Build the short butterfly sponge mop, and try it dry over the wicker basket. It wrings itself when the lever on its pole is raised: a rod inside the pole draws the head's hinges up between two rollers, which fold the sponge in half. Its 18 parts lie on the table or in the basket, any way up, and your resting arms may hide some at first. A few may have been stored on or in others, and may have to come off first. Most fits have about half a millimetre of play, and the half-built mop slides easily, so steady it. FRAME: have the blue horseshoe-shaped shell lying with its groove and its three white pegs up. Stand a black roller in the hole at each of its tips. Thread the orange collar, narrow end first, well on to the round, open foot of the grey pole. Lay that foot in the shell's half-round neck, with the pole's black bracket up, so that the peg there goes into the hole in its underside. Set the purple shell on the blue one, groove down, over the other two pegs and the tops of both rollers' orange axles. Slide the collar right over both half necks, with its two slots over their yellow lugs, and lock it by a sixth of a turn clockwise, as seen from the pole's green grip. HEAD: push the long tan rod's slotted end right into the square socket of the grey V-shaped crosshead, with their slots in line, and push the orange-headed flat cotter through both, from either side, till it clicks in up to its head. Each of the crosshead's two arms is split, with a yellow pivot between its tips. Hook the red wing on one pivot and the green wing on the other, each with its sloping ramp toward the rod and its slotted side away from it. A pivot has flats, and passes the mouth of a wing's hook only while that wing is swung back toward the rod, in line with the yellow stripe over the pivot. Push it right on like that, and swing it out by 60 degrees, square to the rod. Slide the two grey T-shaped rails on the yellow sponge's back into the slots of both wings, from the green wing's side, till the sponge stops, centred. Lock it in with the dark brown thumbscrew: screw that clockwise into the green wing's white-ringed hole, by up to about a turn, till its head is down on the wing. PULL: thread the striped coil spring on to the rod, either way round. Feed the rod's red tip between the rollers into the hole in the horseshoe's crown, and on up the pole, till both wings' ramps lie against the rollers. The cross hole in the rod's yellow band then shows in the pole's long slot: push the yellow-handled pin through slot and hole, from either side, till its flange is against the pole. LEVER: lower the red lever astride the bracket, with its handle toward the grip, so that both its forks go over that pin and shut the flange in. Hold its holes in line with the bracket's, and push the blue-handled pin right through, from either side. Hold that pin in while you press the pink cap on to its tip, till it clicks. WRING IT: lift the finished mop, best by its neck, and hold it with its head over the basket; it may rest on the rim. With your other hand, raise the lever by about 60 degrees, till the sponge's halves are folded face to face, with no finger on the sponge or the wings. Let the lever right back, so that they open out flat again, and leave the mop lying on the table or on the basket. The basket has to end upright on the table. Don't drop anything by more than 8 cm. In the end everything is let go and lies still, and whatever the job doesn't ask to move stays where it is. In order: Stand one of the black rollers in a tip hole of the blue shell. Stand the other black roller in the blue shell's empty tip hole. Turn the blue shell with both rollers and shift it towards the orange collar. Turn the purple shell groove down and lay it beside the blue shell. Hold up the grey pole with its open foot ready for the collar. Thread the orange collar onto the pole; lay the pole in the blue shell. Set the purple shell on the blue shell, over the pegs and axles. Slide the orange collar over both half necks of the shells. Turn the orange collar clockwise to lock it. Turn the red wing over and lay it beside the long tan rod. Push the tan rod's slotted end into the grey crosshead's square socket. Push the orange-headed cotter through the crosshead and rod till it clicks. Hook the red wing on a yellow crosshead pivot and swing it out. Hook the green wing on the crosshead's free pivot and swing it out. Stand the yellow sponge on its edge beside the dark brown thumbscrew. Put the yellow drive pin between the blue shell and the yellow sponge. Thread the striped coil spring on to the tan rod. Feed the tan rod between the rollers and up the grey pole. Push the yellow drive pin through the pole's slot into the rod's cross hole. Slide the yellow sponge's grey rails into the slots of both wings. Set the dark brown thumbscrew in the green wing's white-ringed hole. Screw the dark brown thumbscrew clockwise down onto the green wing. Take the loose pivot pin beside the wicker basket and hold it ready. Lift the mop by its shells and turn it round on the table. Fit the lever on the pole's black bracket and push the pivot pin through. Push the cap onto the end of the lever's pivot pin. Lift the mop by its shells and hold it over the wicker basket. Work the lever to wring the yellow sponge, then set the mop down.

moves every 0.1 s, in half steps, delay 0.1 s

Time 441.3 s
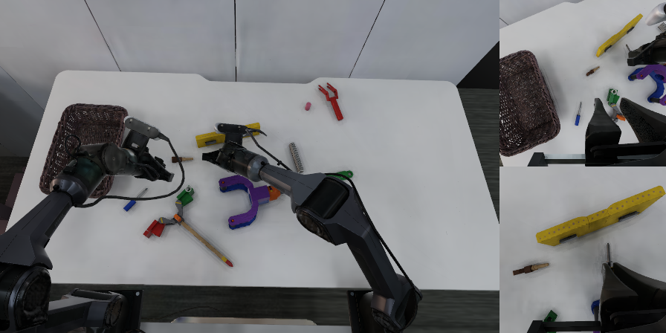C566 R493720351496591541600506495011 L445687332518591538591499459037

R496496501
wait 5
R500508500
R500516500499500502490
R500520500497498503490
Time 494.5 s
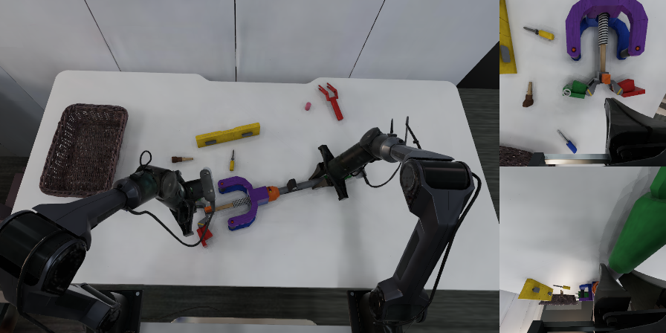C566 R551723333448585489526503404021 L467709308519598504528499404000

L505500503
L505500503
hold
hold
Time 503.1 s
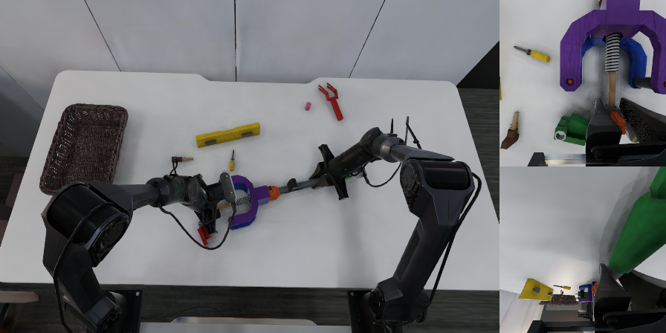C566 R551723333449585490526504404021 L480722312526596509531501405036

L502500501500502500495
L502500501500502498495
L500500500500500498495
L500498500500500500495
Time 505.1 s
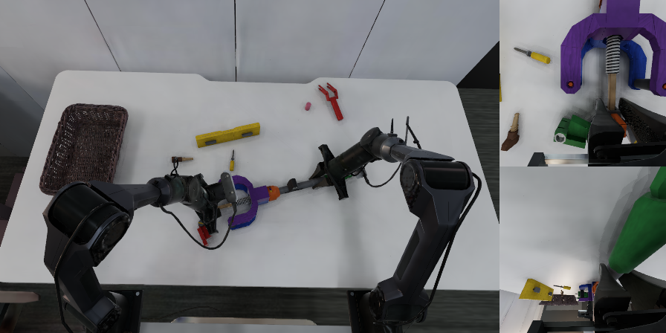C566 R551723333449585489526504404021 L481723313526596509531501405032

L502498501500500500495
L502500500500500500495
L500500498500500500495
L500500500500500500495
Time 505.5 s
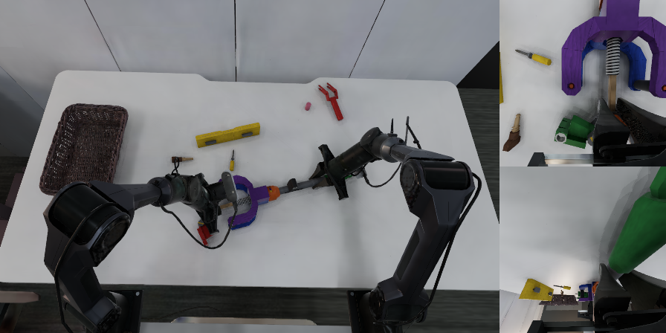C566 R551723333449585489526504404021 L481722313526596510530501405024

L500500500500500500495
L500500500500500500495
L500500500500500500495
L500500500500500500495
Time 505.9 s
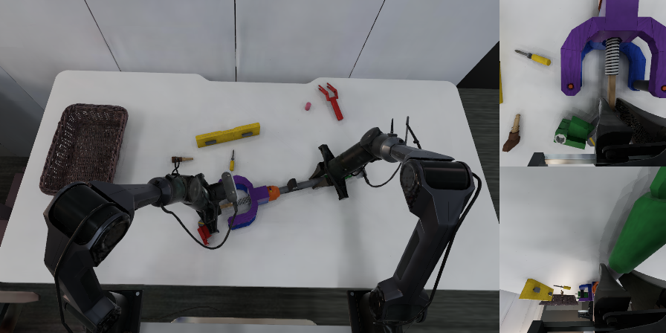C566 R551723333449585489526504404021 L481722313526596509530501405021

L500500500500500500508
hold
hold
hold
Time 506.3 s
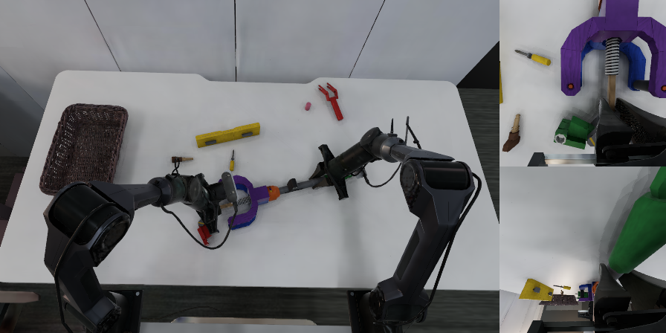C566 R551723333449585489526504404021 L481722313526596509530501405021

L499498502500502500500
L497498505500504502500
L495496505499506502500
L496494507499508504500
L493496506
L493498504
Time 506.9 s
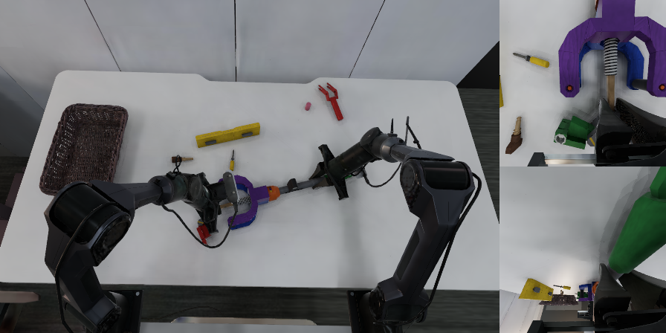C566 R551723333449585489526504404021 L481722313525597508527501404021

L490498502
L492498500
L489498499
L489498499
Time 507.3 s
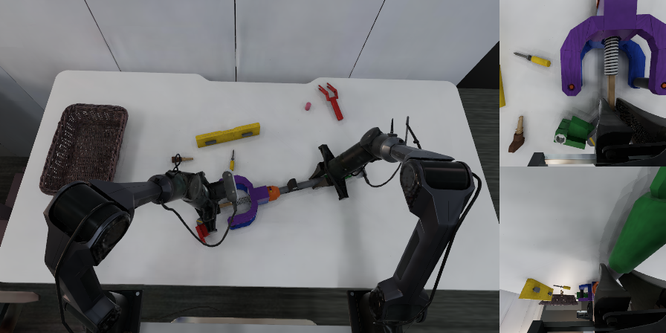C566 R551723333449585489526504404021 L481722313524597508526501404021

L491498496
L493498498
L495498497
L496498499
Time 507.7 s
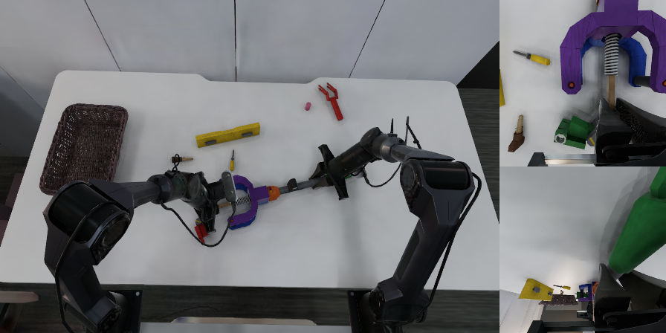C566 R551723333449585489526504404021 L480722313524597507526501403021

L496498499
L496496499
L498496500
L500496500
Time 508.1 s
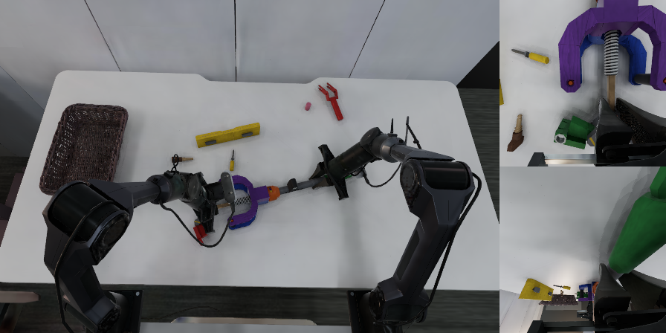C566 R551723333449585489526504404021 L479722313524597507526501403021

hold
hold
hold
hold
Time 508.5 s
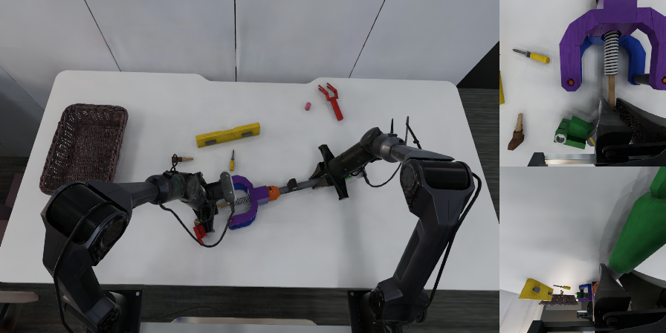C566 R551723333449585489526504404021 L479722313524597507526501403021

L504500501500500498500
L509500502497500497500
L511500503495500495500
L512500505493500496500
L512500505493500496500
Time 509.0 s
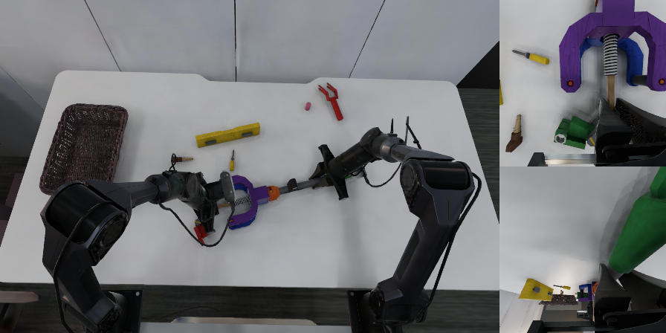C566 R551723333449585489526504404021 L480722313526596506526499403021

L514502507491500498500
L512502507500500500500
L512504507507500502500
L510504508514500505500
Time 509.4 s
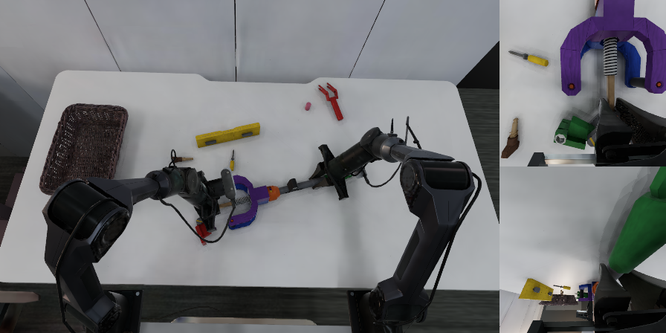C566 R551723333449585489526504404021 L481721313527596503527495404021

L512502507520500505500
L512502507511500503500
L513498509504500499500
L515496511497502497500
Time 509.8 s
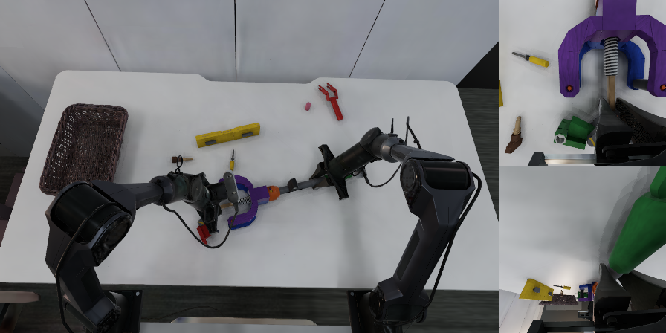C566 R552723333449585489526504404021 L481722313524597508527501404021

L517496510495502495500
L513498509
L507504504
L505506503
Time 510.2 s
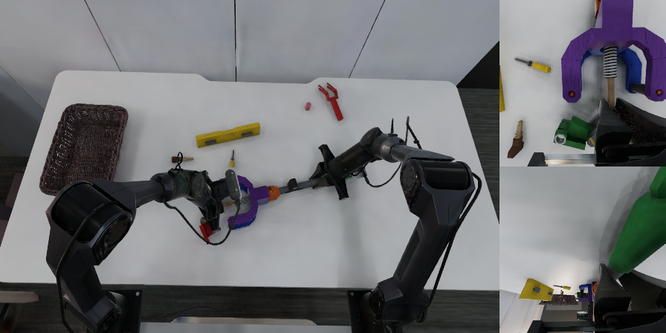C566 R552723333449585489526504404021 L483721314526596506527499404021

L505504505
L503504505
L503504503
hold
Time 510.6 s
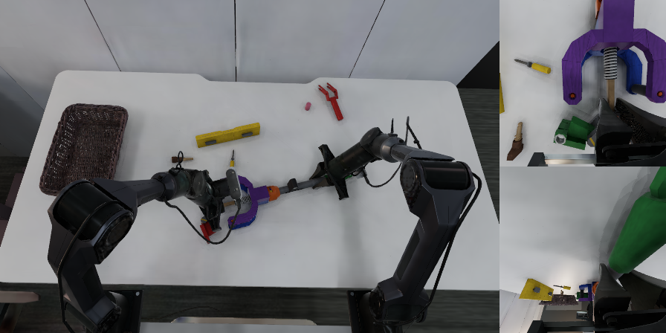C566 R552723333449585489526504404021 L484721314527596506526499404021

hold
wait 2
L505500503
L511500503
L516500506
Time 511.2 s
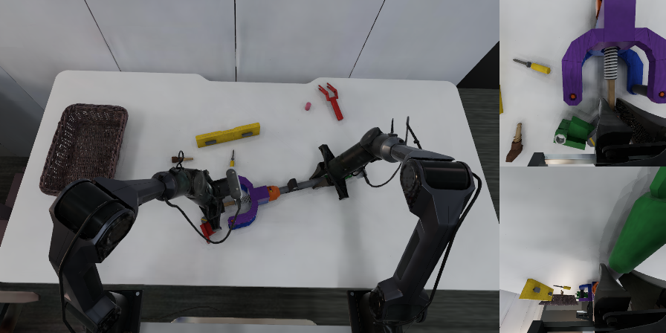C566 R552723333449585489526504404021 L484722314527596505526498404021

L518500506
L522500507
L527500508
L529498509
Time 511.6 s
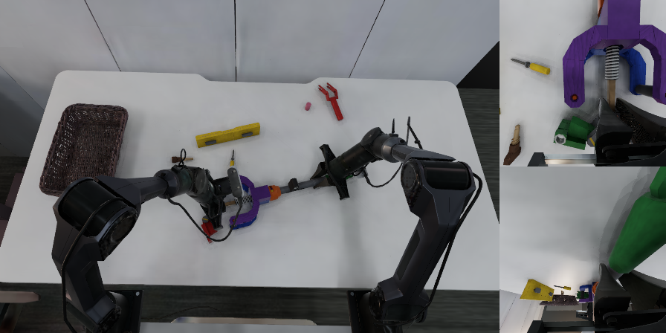C566 R552723334449585490526504403021 L485722315526597504527496404021

R496498499 L533498508
R493500498 L535498509506502499500
R491500496 L540498512508502498500
R490500494 L536496511508502498500
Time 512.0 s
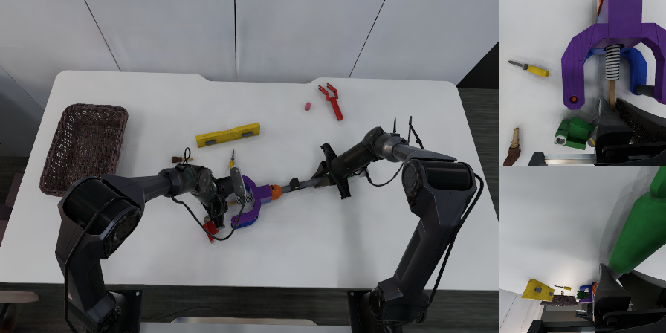C566 R553723334449586491526505404021 L486723315524597502527495404021

R490502494 L534496512509500496500
R488502493 L532494512509500494500
R488502493 L532494512509500494500
R488502493 L532494512509500494500
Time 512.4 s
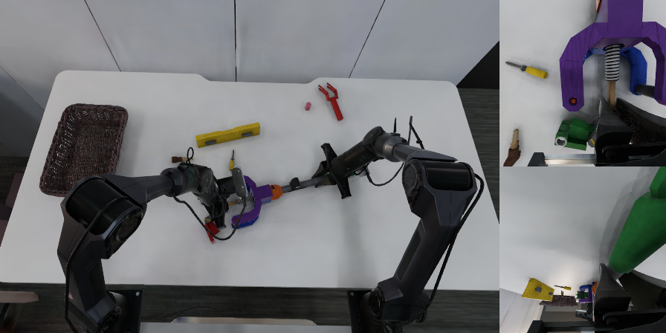C566 R553722334450586491527506404021 L486723315523597501526495404021

R490502492 L532494512509500494500
R490502492 L532494512509500494500
R488502493 L532494512509500494500
R488502495 L532494512509500494500
R488502493 L532494512509500494500
R488502493 L532494512509500494500
R490502492 L532494512509500494500
R490502492 L532494512511500493500
R488502493 L532494512511500493500
R488502493 L530494513509500494500
R490502494 L531494515509500494500
R490502492 L530494513509500494500
R490502494 L530494513511500493500
R490502494 L524494512511500493500
R490502492 L517494510509500494500
R490502494 L510494508509498494500
R490502494 L506492507509498496500
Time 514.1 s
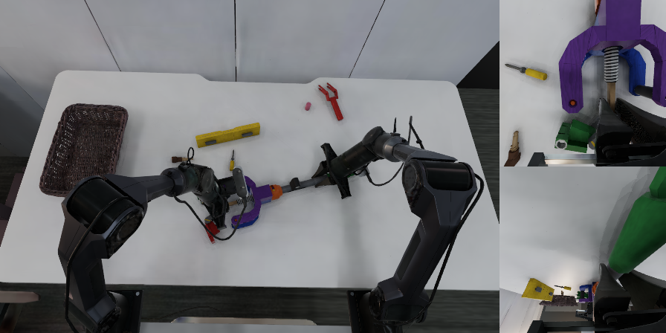C566 R553722334450586491527506404021 L486723315524597501526495403020

R490502494 L505490505502498493500
R490502494 L507488504496498493500
R490502494 L507490502499498494500
R492502494 L510492499503498497500
